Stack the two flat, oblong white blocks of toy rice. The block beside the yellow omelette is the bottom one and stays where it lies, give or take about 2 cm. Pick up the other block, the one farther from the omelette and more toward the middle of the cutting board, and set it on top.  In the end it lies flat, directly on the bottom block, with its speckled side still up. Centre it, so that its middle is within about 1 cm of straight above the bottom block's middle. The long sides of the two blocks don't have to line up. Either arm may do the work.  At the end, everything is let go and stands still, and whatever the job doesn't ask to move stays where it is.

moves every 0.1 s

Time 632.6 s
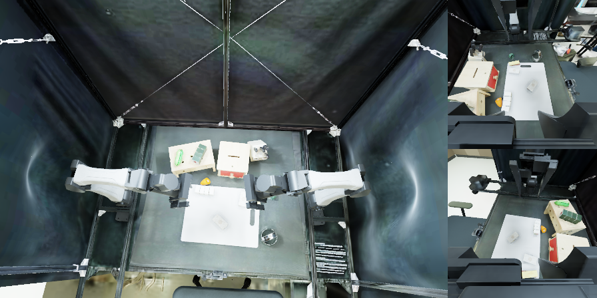C566 R520775314427568495492499600073 L463781317573568494491500400074

R493510493499506496500
R485520486497512492500
R474538476495522486500
R468555473493530480500
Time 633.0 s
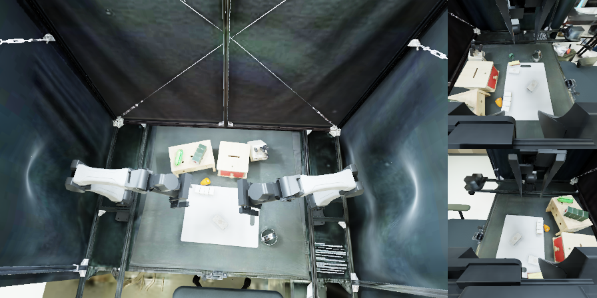C566 R515780308432573499501502600073 L463781317573568494491500400074

R467564473493536478500
R466563475493539479500
R466561478493540481500
R465560479493540483500
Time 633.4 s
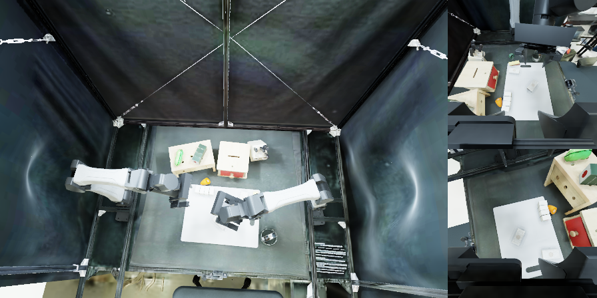C566 R504800299457589514536503593073 L463781317573568494491500400074

R471558485494536485500
R476555488495532487500
R485544494496525490500
R489534499497519493500
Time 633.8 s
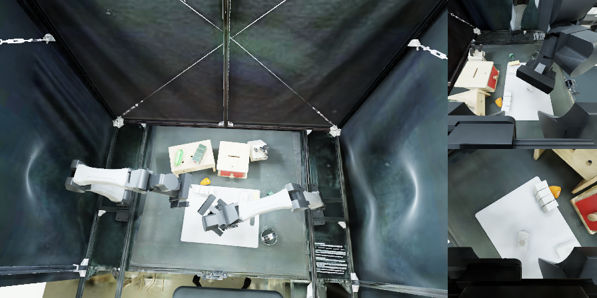C566 R497815295474595520561500579073 L463781317573568494491500400074

R496522500498512495500
R499515501499508496500
R501512502500505496500
R502513503500504496500
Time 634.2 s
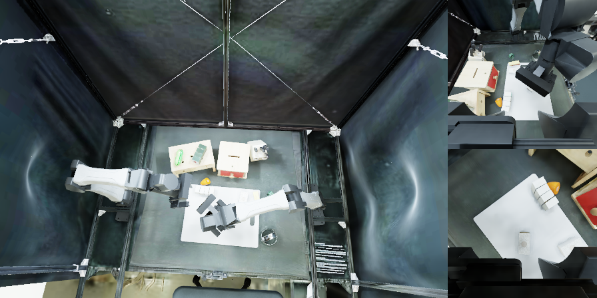C566 R495816295475595520566501575073 L463781317573568494491500400074

R502515503500503496500
R503516503500502496500
R503514503500502496500
R503510502500501497500
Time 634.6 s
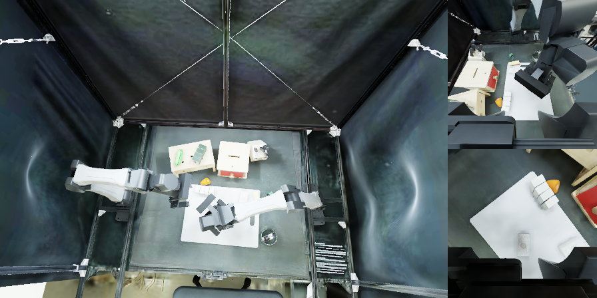C566 R495818295478595521568500574073 L463781317573568494491500400074

R503506500
R503504500
R503503500
R503503500
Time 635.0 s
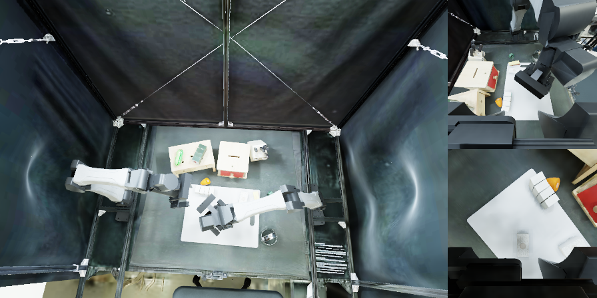C566 R496819295479596521568499573073 L463781317573568494491500400074

R502501500
hold
hold
hold
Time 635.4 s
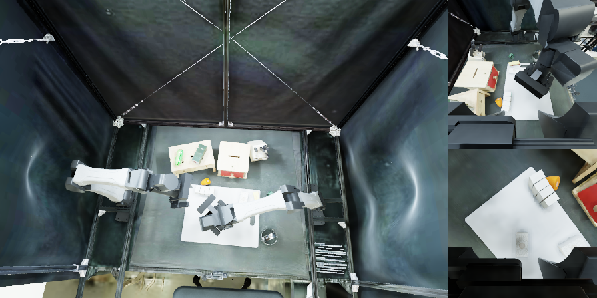C566 R496820295480596521568498573073 L463781317573568494491500400074

hold
R498506502
R496514504
R494523507500501500500
R494528509
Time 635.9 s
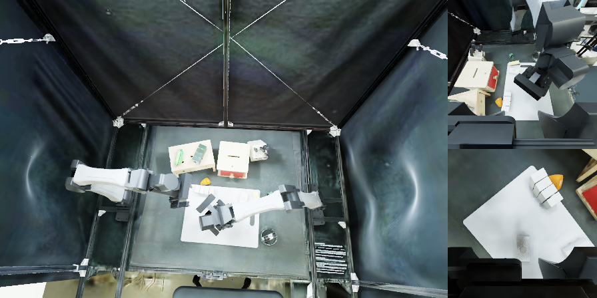C566 R494824296478595520569500573073 L463781317573568494491500400074

R495530509
R498529507
R498522505
R498515504
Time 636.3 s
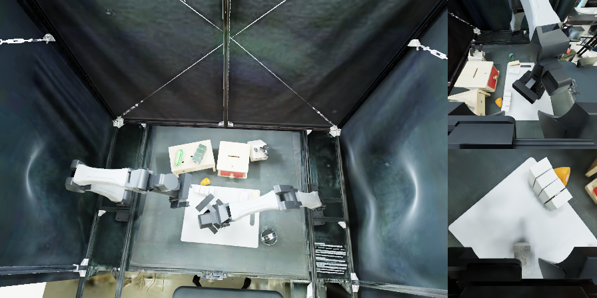C566 R493832298479596521570500572073 L463781317573568494491500400074

R499509502
R500506502
R500505501
R500504501
R499504501
R499504501
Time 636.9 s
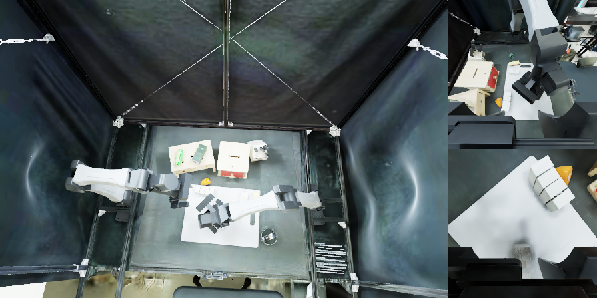C566 R493833299479596521569499572073 L463781317573568494491500400074

R500503501
hold
hold
hold
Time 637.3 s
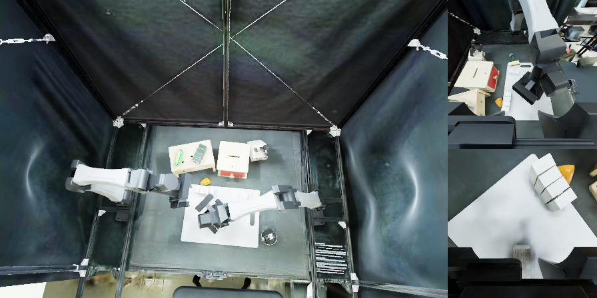C566 R493834299480596521569499573073 L463781317573568494491500400074

hold
R499500500500500500460
R499500500500500500460
R499500500500500500460
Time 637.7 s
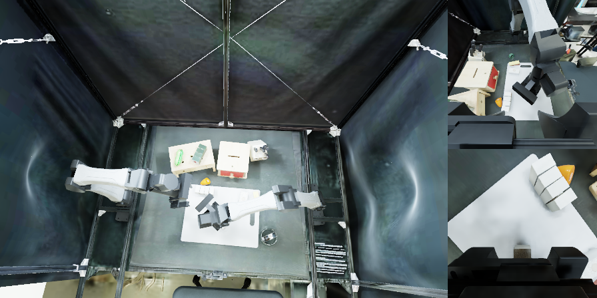C566 R493834299480596521569499573035 L463781317573568494491500400074

R499499500500500500463
R499499500501500500467
R499499500501500500468
R499499500500500500468
R500492500
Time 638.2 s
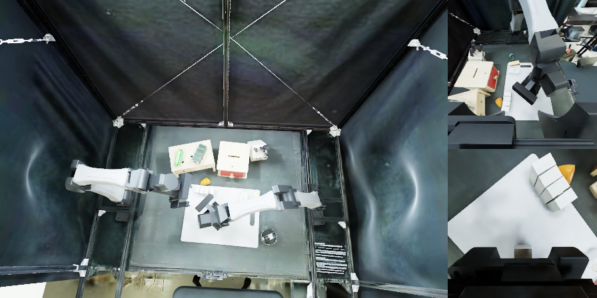C566 R493834299480596521569498573033 L463781317573568494491500400074

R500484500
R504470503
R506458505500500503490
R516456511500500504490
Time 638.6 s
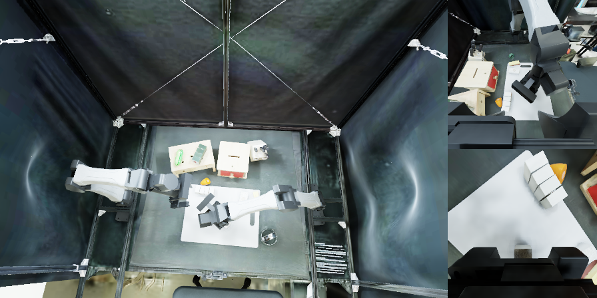C566 R497831300486597522568493573033 L463781317573568494491500400074

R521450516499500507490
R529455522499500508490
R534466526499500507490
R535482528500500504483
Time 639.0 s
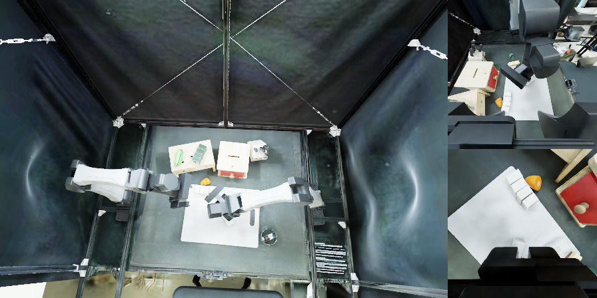C566 R506822308482596522569497572000 L463781317573568494491500400074

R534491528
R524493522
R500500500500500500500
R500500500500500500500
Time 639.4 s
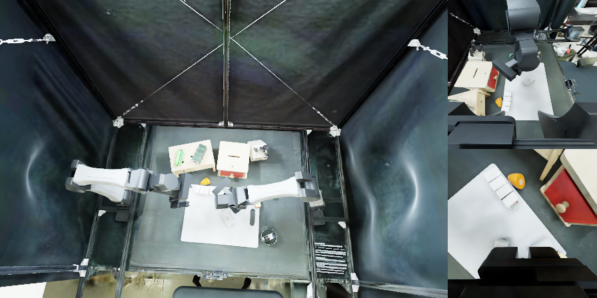C566 R512823315484596523570495571000 L463781317573568494491500400074

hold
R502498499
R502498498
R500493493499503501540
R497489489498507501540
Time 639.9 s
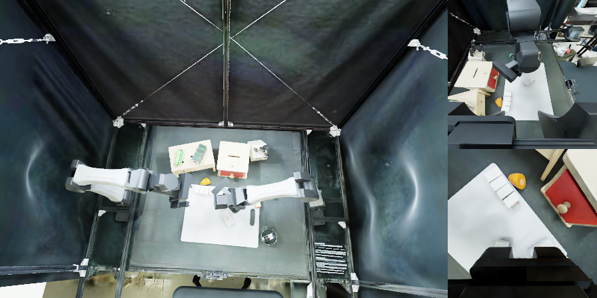C566 R512823315486596523571494570019 L463781317573568494491500400074

R489485478496513501540
R478484468494519503540
R476488462493520503527
R477492462493520503514
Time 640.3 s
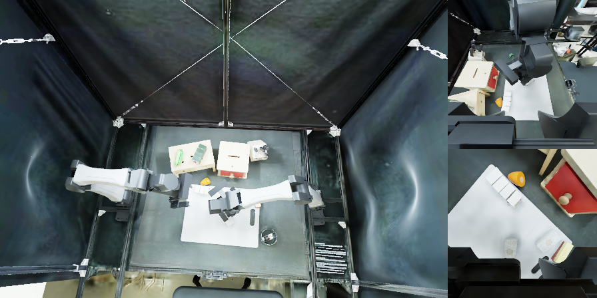C566 R507820307491597521580495559074 L463781317573568494491500400074

R483496471494517503500
R488499478495514503500
R494498485497509503500
R496496489498506502500
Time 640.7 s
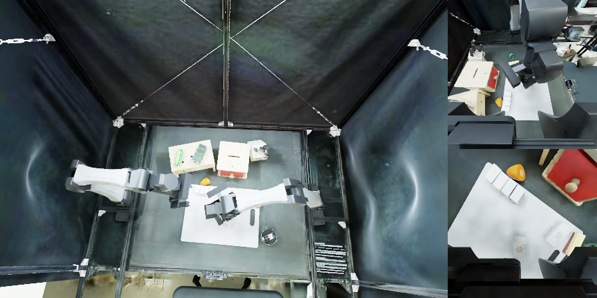C566 R504821303492598519587497549074 L463781317573568494491500400074

R498495491498503502500
R498495492498502502500
R500495492
R500495493
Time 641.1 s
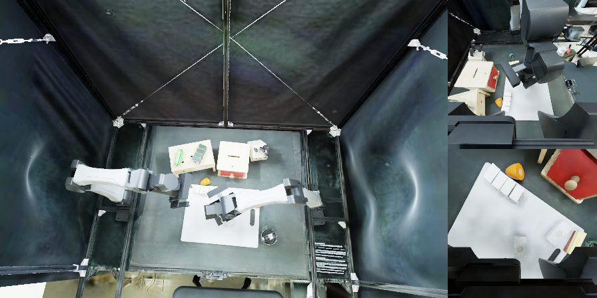C566 R504821302493598519588498547074 L463781317573568494491500400074

R500495494
R499495496
R499495498
R499496499
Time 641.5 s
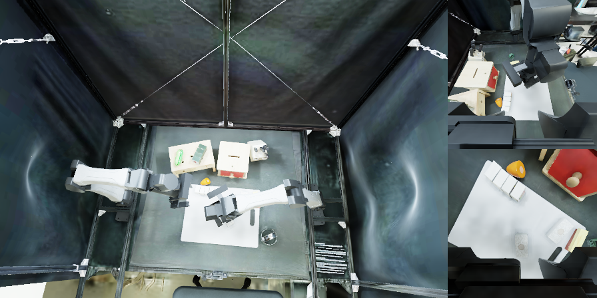C566 R503820301492598518588498547074 L463781317573568494491500400074

R500497500
R500497500
R500497500
R500497500
R500497500
R500497500
R500497500
R500497500
R500497500
R499497500
R500497500
R499497500
R499498500
hold
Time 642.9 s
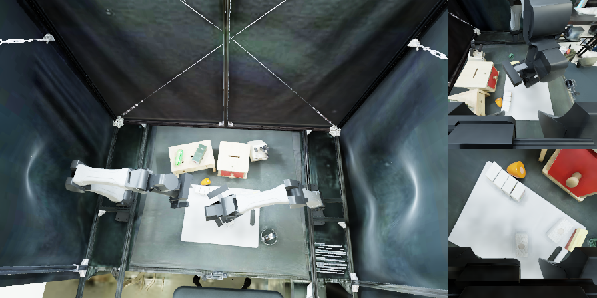C566 R503820301492598518588499547074 L463781317573568494491500400074

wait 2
R499507501500499500500
R499515501500498500500
R499526503500497500500
R503536505501497497500
R507538507501497495500
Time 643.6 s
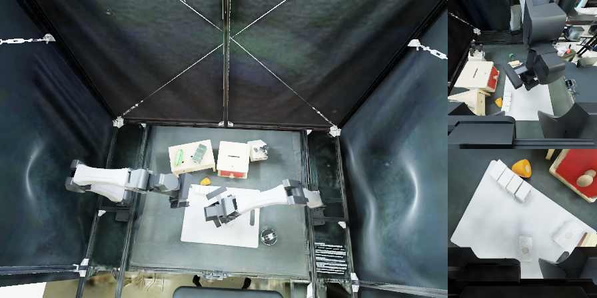C566 R501824300487598517587503548074 L463781317573568494491500400074

R506537508501498495500
R508534508501499495500
R509532507501499494500
R509527507501500493500
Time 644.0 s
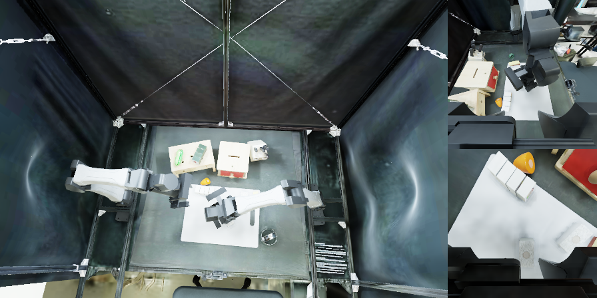C566 R500828300486598517586504550074 L463781317573568494491500400074

R508523507501500494500
R508523506501500494500
R508523507501500494500
R508523507501500494500
R508523507501501494500
R508521506501501494500
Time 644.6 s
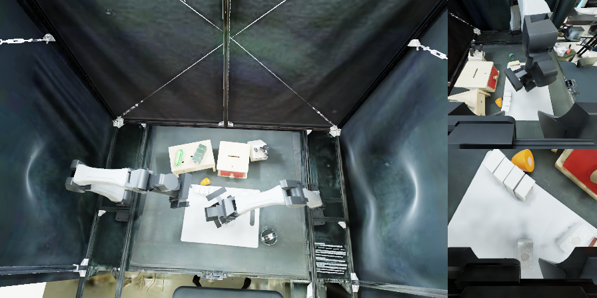C566 R501830301488598517586502550074 L463781317573568494491500400074

R506517504501501495500
R503509502
R500503500
hold
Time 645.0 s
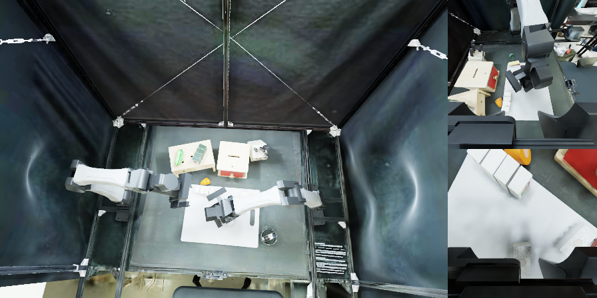C566 R503834302491598518587499550074 L463781317573568494491500400074

hold
R499499500500500500460
R499499500500500500460
R499499500500500501460
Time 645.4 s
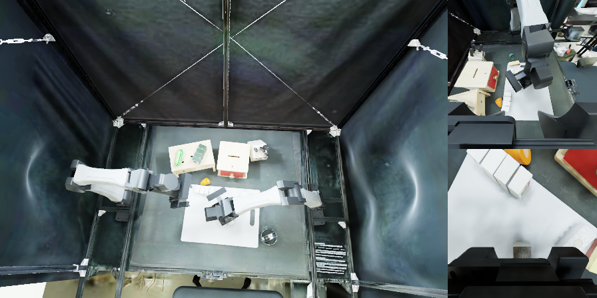C566 R503834302491598518587499550035 L463781317573568494491500400074

R499499500500500501462
R499499500500500500467
R500499500500500500468
R500499500500500500468
R500492501
R500484501
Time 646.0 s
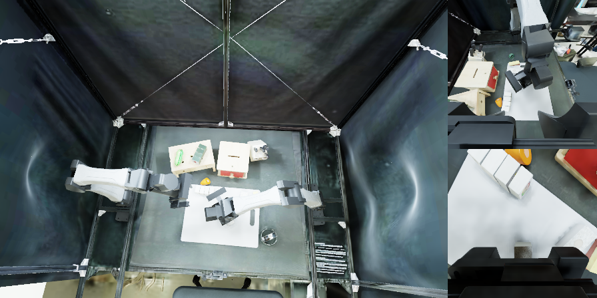C566 R503834302492598518587498550033 L463781317573568494491500400074

R501470504500498501490
R499456506499497503490
R503453516499493505490
R507452523498490507490
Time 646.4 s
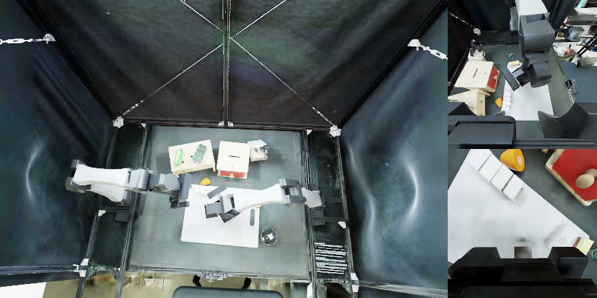C566 R505827305495598518585495552033 L463781317573568494491500400074

R514461528499488507490
R523475530499487504490
R522489523499488502490
R518494516499489501490
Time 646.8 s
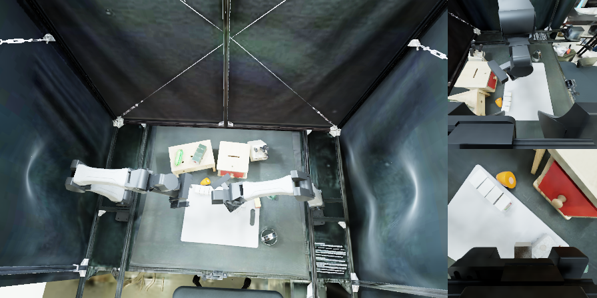C566 R511823316492598517580496560033 L463781317573568494491500400074

R510491506499492502490
R504487501499495503490
R500485498499497504490
R499485498499498505490
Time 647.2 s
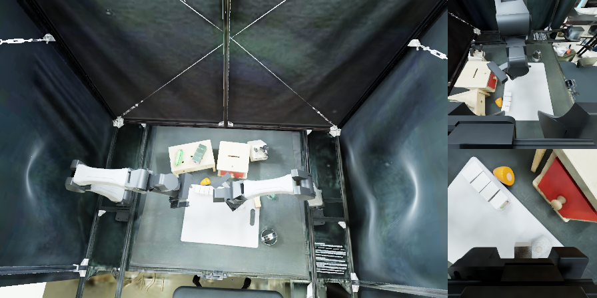C566 R513824317493598516577495563033 L463781317573568494491500400074

R499485499499499505490
R499485499499499505490
R499488499500499504490
R500494499
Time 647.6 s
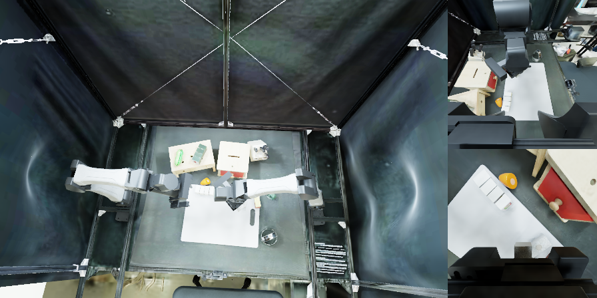C566 R513820317488598516577499564033 L463781317573568494491500400074

hold
R501502499
hold
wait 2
R505502504
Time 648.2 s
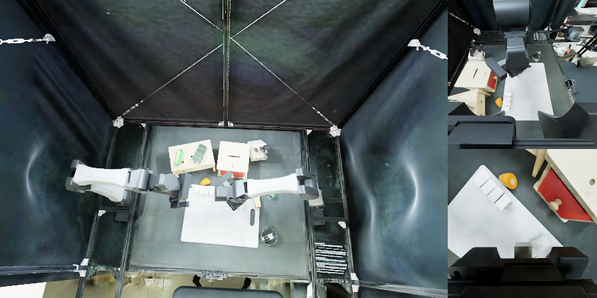C566 R513820317488598516577499564033 L463781317573568494491500400074

R510502509
R517502515
R519501520
R518506520
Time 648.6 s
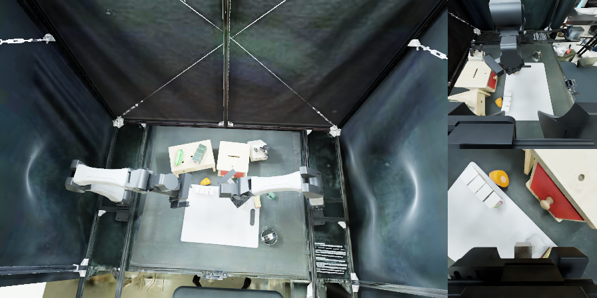C566 R518822321488598516577499564033 L463781317573568494491500400074

R517512517
R512516511
R508517506
R503513503
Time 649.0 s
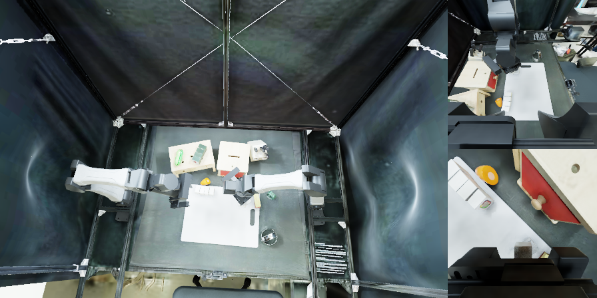C566 R522827324488598516576499565033 L463781317573568494491500400074

R501510502
R501506502
R501504502
R501503502
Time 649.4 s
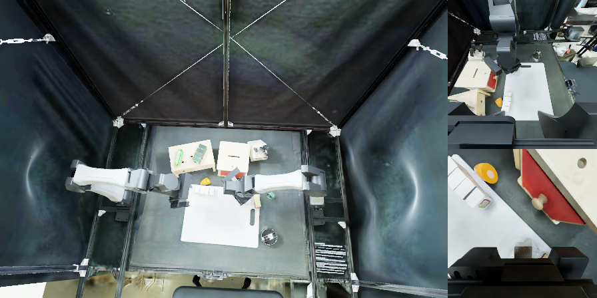C566 R522828324487598516576499565033 L463781317573568494491500400074

R501503502
R501503502
R501503502
R501503501
R501503500
R500503500
R500502500
R500502500
R500502500
R500502500
hold
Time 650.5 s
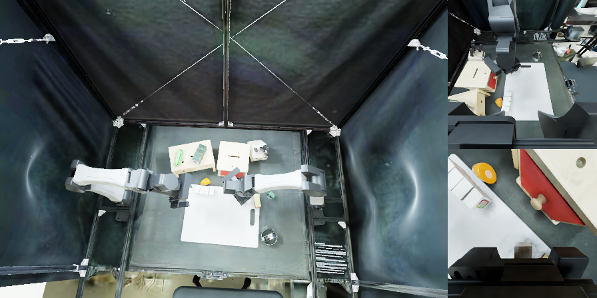C566 R522828324488598516576499565033 L463781317573568494491500400074

hold
hold
hold
R499500500500500500524
R499500500500500500524
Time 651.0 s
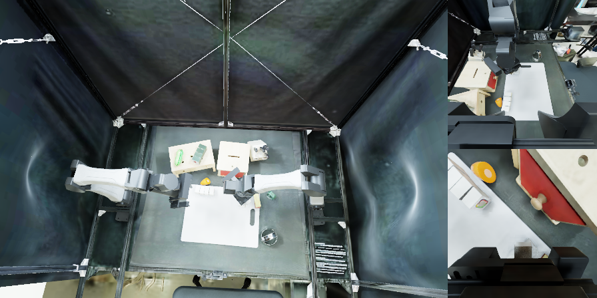C566 R522829324488598516576499565043 L463781317573568494491500400074

R499500500500500500523
hold
hold
hold
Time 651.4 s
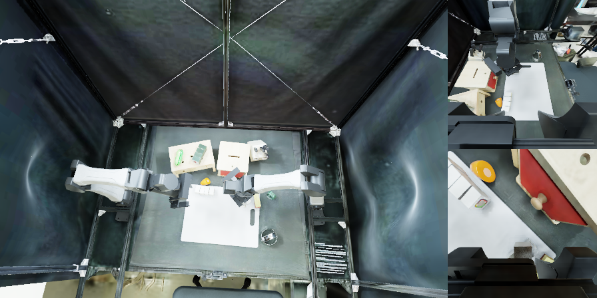C566 R522829324489598516576498565056 L463781317573568494491500400074

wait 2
R499492500
R499485500
R500471498500500501517
R499460496500500502517
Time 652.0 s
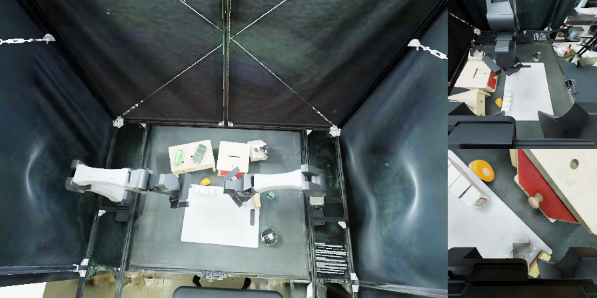C566 R524825324493598516576496565070 L463781317573568494491500400074

R500453494500500504508
R499448491500500506500
R500453491500501507500
R499460490500501507500
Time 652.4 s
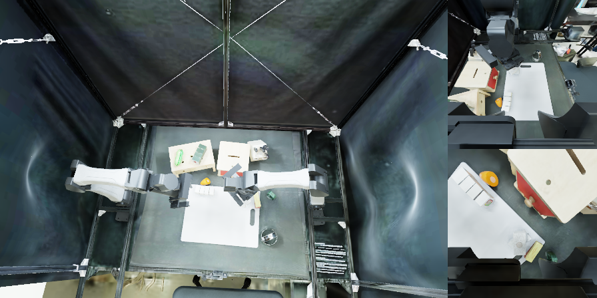C566 R525813324493599516576495564074 L463781317573568494491500400074

R499473491500501506500
R499482493500500505500
R499486495500500505500
R499487495500500504500
R499487495500500504500
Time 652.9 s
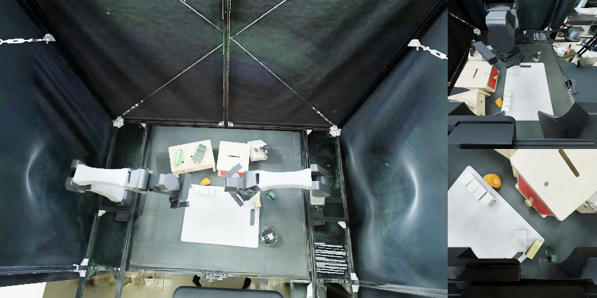C566 R525811323492598515577496564074 L463781317573568494491500400074

R499487495500500504500
R499488496500500504500
R499492498500501503500
R500497499
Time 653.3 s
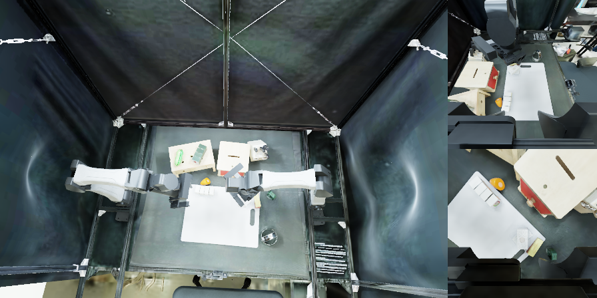C566 R524808322488598516577499564074 L463781317573568494491500400074

hold
hold
hold
hold
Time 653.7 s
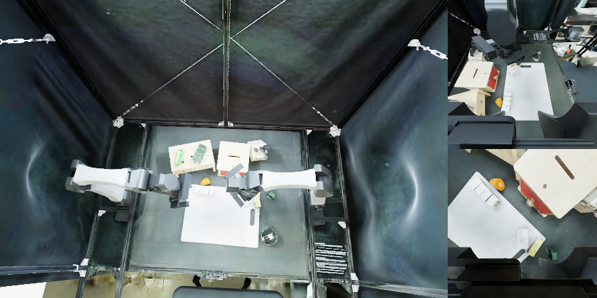C566 R524808322488598515577499564074 L463781317573568494491500400074

hold
hold
hold
hold
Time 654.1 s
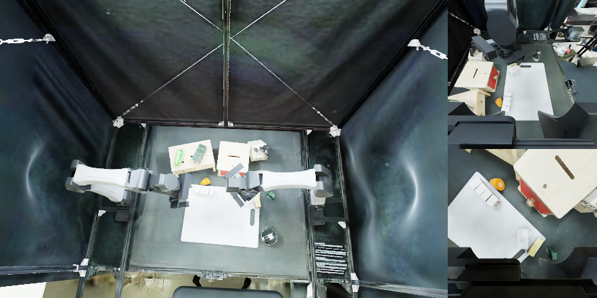C566 R524808321488598515577499564074 L463781317573568494491500400074

hold
hold
hold
hold
